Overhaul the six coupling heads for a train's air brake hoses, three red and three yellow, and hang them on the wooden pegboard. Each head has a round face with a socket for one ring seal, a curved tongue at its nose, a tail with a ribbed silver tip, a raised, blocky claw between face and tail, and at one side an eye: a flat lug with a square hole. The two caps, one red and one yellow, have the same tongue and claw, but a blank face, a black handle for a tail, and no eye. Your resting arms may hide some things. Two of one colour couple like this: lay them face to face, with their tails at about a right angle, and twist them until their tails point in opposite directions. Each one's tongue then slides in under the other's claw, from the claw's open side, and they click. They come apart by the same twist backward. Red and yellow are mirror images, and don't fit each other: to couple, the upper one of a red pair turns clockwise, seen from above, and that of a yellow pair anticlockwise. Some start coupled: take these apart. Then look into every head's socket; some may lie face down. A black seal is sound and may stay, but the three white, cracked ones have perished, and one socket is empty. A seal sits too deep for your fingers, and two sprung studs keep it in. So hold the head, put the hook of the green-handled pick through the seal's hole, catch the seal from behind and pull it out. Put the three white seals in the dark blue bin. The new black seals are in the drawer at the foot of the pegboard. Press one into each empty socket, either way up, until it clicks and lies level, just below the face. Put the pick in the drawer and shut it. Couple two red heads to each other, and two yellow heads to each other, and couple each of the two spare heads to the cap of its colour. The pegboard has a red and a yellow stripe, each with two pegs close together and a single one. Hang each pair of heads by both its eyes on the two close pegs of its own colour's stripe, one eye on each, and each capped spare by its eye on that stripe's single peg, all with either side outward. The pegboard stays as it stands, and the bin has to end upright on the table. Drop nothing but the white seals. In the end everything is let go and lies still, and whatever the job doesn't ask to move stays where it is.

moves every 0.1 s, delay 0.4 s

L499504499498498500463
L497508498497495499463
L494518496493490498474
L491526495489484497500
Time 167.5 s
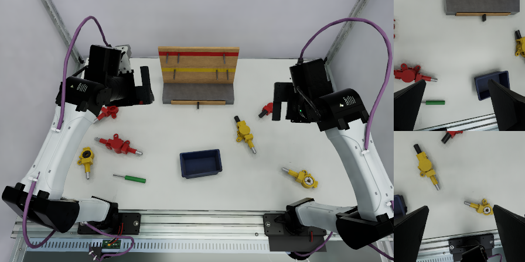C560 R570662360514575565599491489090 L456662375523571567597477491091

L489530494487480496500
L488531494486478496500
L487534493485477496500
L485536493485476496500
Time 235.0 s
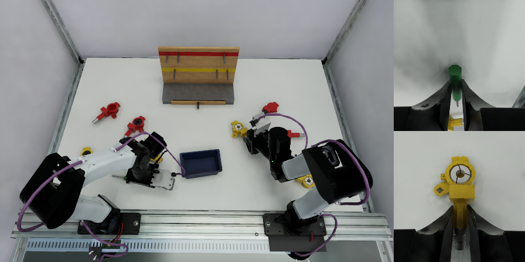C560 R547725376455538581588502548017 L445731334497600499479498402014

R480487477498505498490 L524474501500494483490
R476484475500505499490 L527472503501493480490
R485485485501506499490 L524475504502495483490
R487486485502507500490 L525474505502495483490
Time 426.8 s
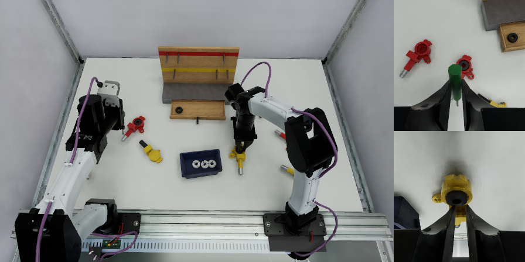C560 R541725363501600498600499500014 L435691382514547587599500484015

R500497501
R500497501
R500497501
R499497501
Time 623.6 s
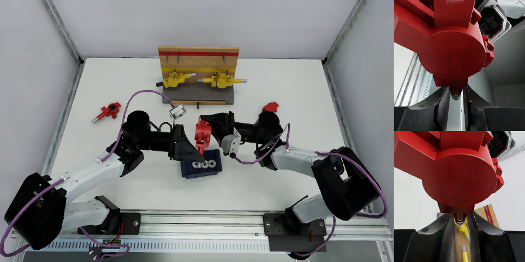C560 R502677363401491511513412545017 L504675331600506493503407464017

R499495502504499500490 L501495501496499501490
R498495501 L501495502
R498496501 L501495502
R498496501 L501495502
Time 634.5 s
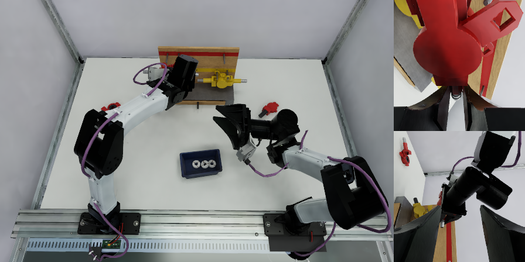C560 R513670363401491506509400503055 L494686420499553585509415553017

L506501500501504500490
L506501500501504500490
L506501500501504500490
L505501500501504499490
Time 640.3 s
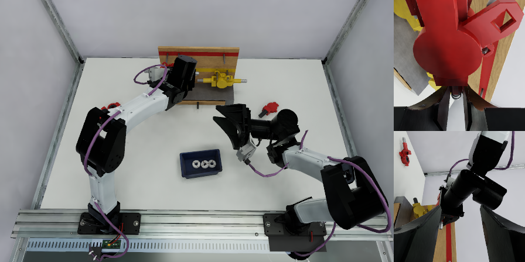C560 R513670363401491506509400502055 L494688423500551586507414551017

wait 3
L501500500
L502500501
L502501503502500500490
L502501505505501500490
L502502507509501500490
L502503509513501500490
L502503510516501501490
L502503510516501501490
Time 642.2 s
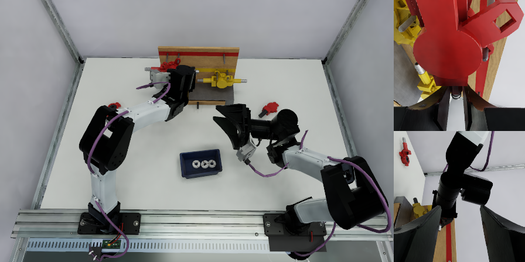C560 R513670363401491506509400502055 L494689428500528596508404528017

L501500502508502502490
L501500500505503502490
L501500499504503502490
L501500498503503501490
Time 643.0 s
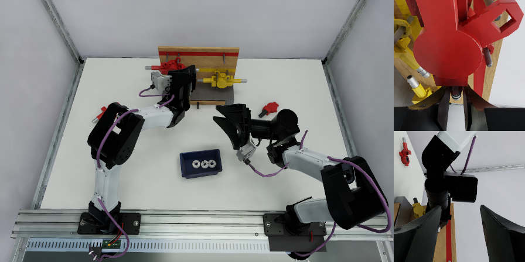C560 R513670363401491506509400502055 L494690431498514599509401514017

L502499499
L502499500
L502499500
L502499500
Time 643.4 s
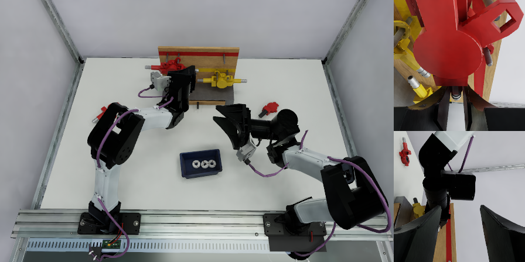C560 R513670363401491506509400502055 L494690430500512599510401512017

L502499500
L501499500
hold
L501499501501501499490
L501499503
L501500505
L501500506
L501500506
L501500506
L501500506
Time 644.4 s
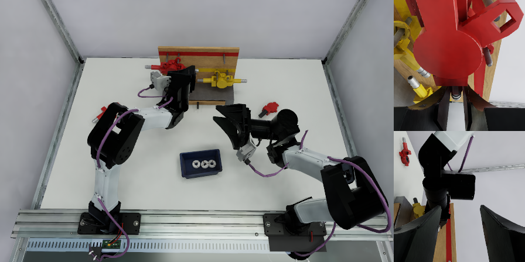C560 R513670363401491506509400502055 L494690430500512599510401512017

L501500505
L501500505
L501500504
L501500504
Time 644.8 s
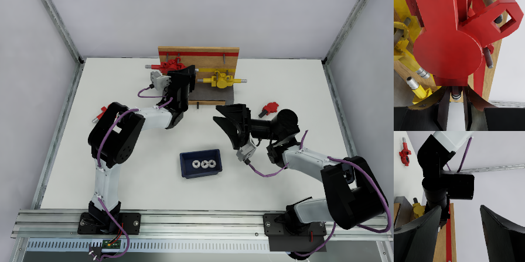C560 R513670363401491506509400502055 L494690431501511599510401511017

L501500504
L500500502
hold
hold
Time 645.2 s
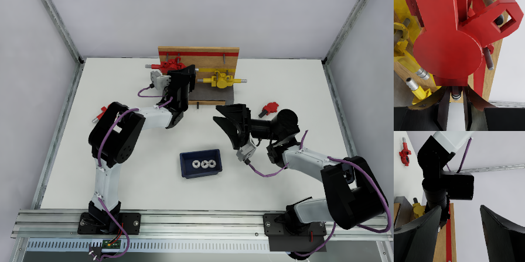C560 R513670363401491506509400502055 L494690432501511599509401511017

hold
L500500502
L500500504
L501500506499500498490
L501500508
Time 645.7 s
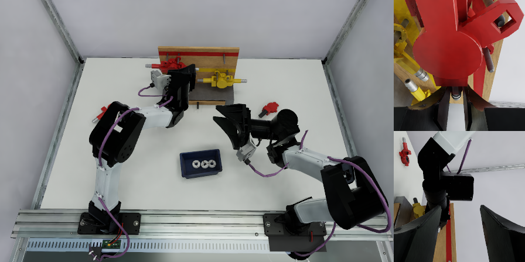C560 R513670363401491506509400502055 L494690432501511599510401511017

L501500507500500497490
L501500506500500497490
L500500503500499497490
L500500501500499497490
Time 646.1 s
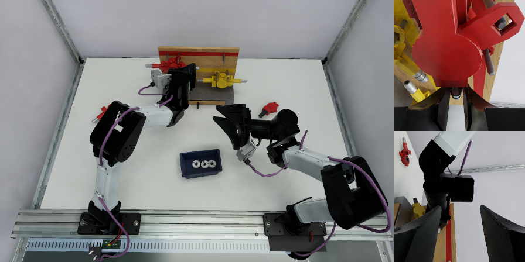C560 R513670363401491506509400502055 L495691434501512599509401512017

L500499500500499497529
L500500499500499497529
L500500499500499498527
L497495500502498497500
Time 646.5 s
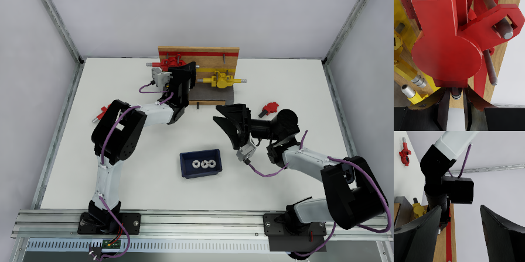C560 R513670363401491506509400502055 L495691435501512599509401512017

L496490500503497496500
L496489500503497497500
L496490500503497497500
L497490496503498498500
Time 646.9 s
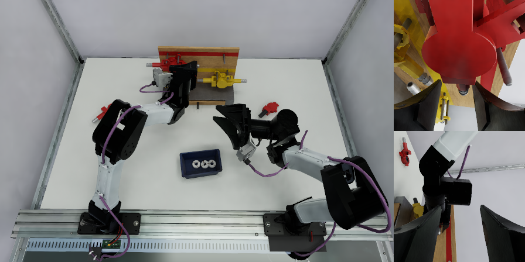C560 R513670363401491506509400502055 L496693435503515599510402515045

L497490492503498498500
L498491484
L498492476
L498487472
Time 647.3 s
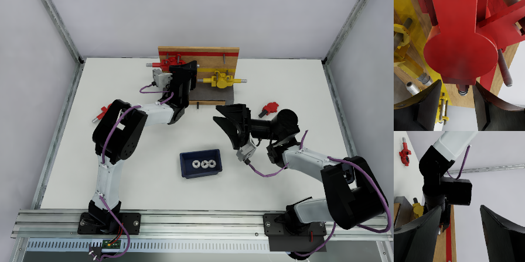C560 R513670363401491506509400502055 L496693435502514599508401514045

L497480472503499499500
L496478476504499498500
L495481480503499499500
L495486486503499499500
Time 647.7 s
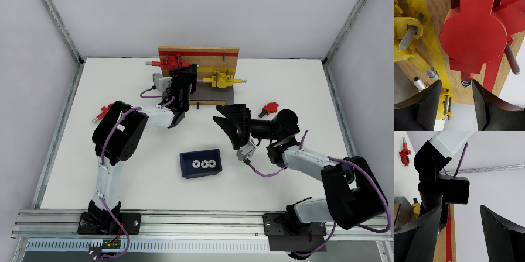C560 R513670363401491506509400502055 L496695431502515599508401515045

L496490488
L496491488
L496491486
L496488486
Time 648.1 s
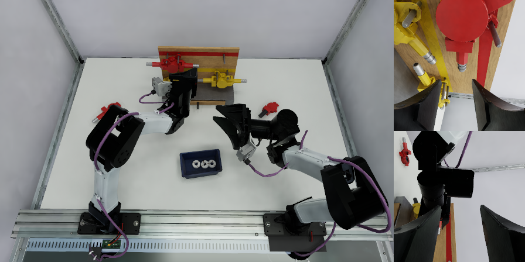C560 R513670363401491506509400502055 L496692425502514599507401513045

L497486486
L497487489
L496489492
L496491494
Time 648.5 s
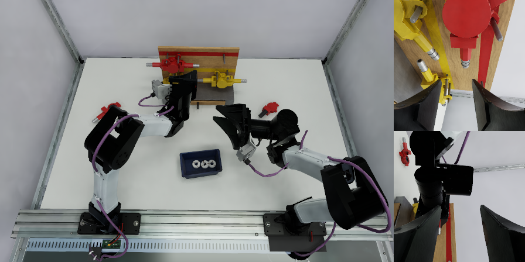C560 R513670363401491506509400502055 L496693422502514599508401514045

L495492495
L496492495
L496491496
L497491497
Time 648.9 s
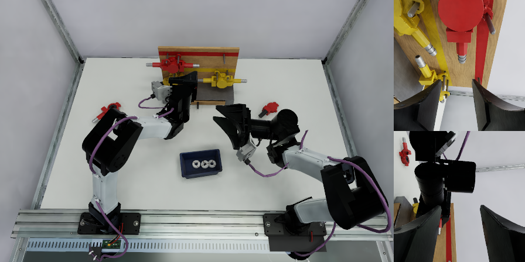C560 R513670363401491506509400502055 L496691420502513599507401513045

L498494498
hold
L500503499
L501504500
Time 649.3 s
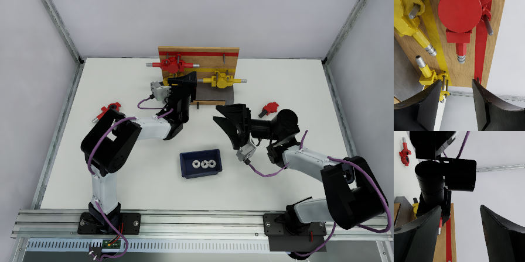C560 R513670363401491506509400502055 L495690420502512599507401512045

L501503500
L501503500
L500502500
L500502500
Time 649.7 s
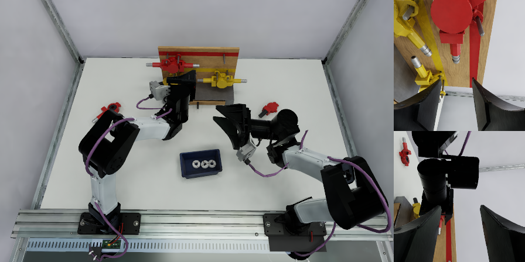C560 R513670363401491506509400502055 L495688419501511599506401511045

L500502500
L500502500
L500502500
R502501501497501500500 L497503500498502503509
R503503502494502500500 L493505499497504505509
R507506505487504500500 L483508497495510510507
R510509508480507500500 L475508496494514514500
R513513511474509499500 L467507497493518516500
R515516514470511499500 L467506497493520518500
R515520515468512499500 L472511494491523519500
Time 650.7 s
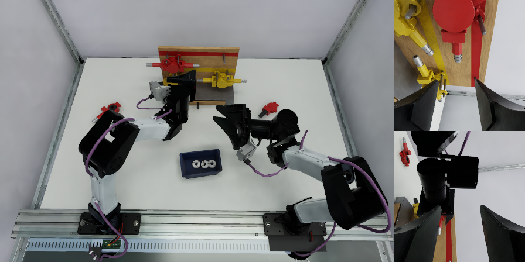C560 R513670363401491506509400504055 L495690418504513599510401513054

R515521516466513499500 L476516490490525520500
R515521516466513499500 L476519488489526520500
R515519516467513500500 L475521487489526520500
R516517516468513500500 L474520486489526520500
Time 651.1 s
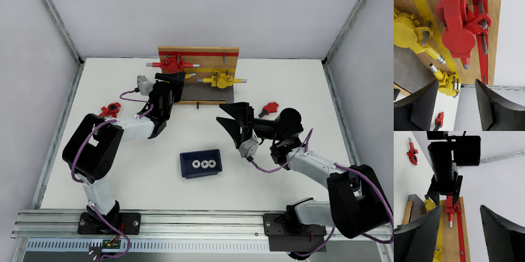C560 R517671365401494515510403524055 L482690418514520597525405516054

R516518515468513500500 L475517487489526520500
R516517514468514501500 L475511488491526519500
R516517513469514501500 L475504490492526518500
R516517513469514501500 L474503489493526518500
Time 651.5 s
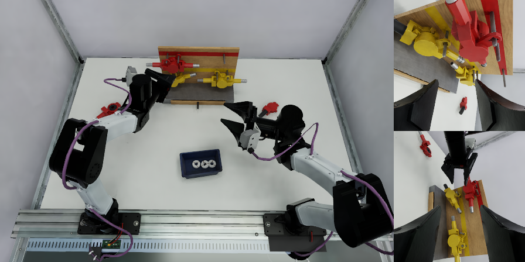C560 R520675369403500526513414549055 L472695416528533590545413518054

R516516513470514501500 L473505488492526518500
R516516512470515502500 L472509487491526518500
R516517511470515502500 L471515487490526518500
R516518511470515502500 L470521486488525518500
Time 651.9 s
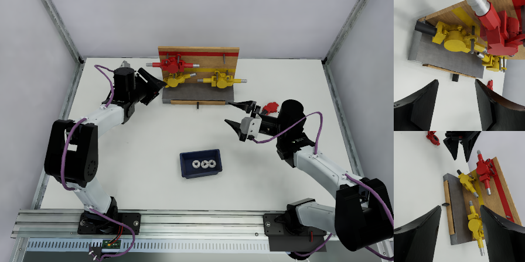C560 R524679372406507535519427566055 L464699415537546581562423516054

R516517511471515502500 L469525484486525518500
R516518512471516502500 L468524482486525518500
R516521511470516502500 L467521482487525517500
R516521510470516502500 L467520481487524516500
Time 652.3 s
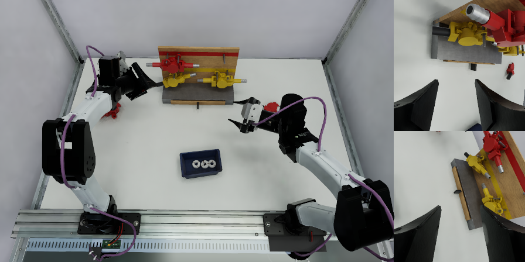C560 R528682375412517544530449581055 L454698414543558569579438503054

R516520510471517502500 L467519481486524516500
R516520510472517502500 L466519481486524516500
R516519509472517502500 L465518481486523516500
R516519510473518503500 L463519479486522517500
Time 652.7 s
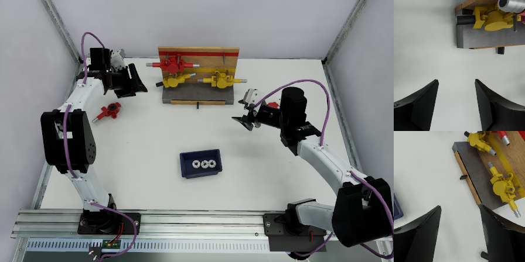C560 R533685379419528551543471585055 L444703412542573554589455491054

R517518509473518503500 L461519479486521517500
R516518509474519502500 L460518479486521517500
R516517509474519502500 L459518480486521518500
R516517509475520502500 L459518479485521518500
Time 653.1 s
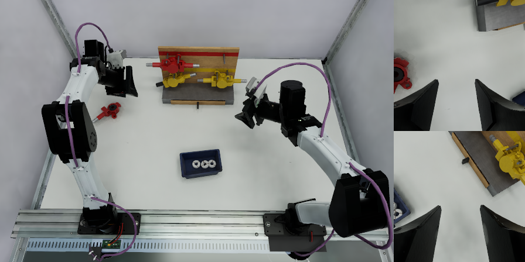C560 R537689382426540554556492582055 L435706411539583539592469475054

R517518509475520502500 L459517479485521518500
R518518508475520502500 L459516480485520518500
R517517508475521502500 L458515480485520517500
R517517508476521501500 L457515480486519517500
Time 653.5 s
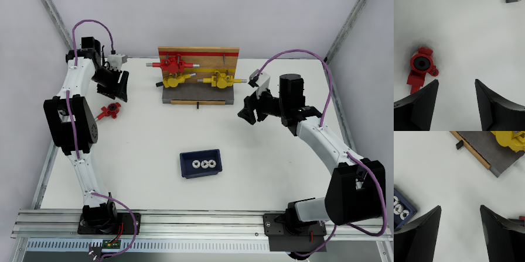C560 R540693385435551556570511571055 L424709409529592526590484459054

R517517507476521501500 L457514481486519517500
R517517508477522500500 L464512482487516514500
R518517507477522500500 L470510485488513511500
R518517507477523500500 L480508487491508506500
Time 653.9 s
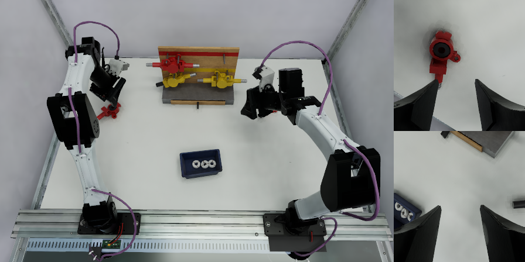C560 R545697389444563555581526552055 L414713407515598514582496442054

R518517506478523500500 L486506488492504503500
R518518506478523499500 L490505489494501501500
R518518505478523499500 L493505489494499500500
R518517506478524498500 L494505489494498499500
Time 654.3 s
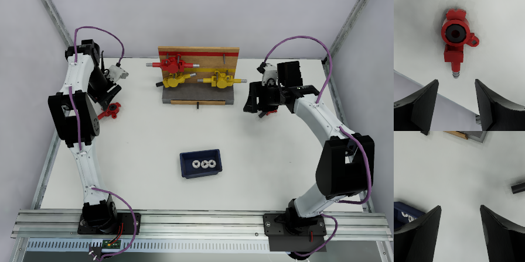C560 R549701392455573551589535529055 L407715405502600507572503431054

R519517505479524497500 L495505490494498498500
R519518504479524497500 L496505490494498498500
R519518503479524496500 L498504493496499498500
R520519503479525496500 L501502497
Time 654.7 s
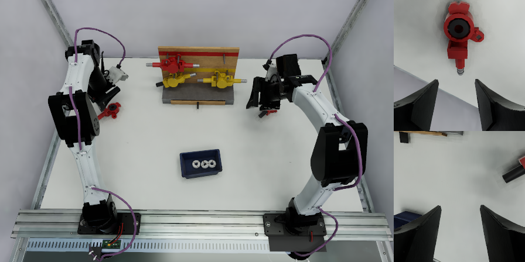C560 R553704395465583544593537503055 L405715405500600506571504429054

R520519503479525495500 L502499500
R521519502479526494500 L503499501
R521518501479526493500 L502499502
R521518500480525493500 L502499502
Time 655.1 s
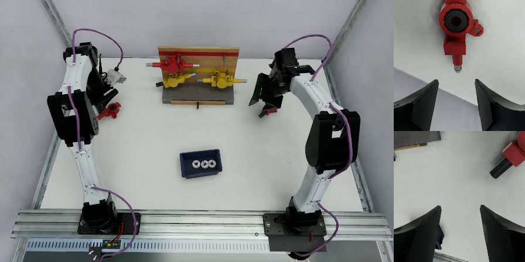C560 R557708399476590536591534477055 L403716402501600501572500431054

R520517498481524493500 L502499502
R517515495484519494500 L501499502
R516513494485517494500 L501499502
R514512493487514494500
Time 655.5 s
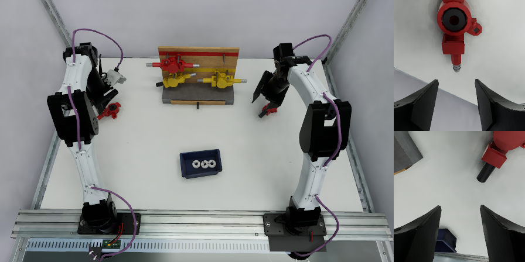C560 R561711403485595527586526455055 L404716402502600500572499431054

R513511495488513494500
R513512494488513494500
R512510493489510495500
R512510493489510495500
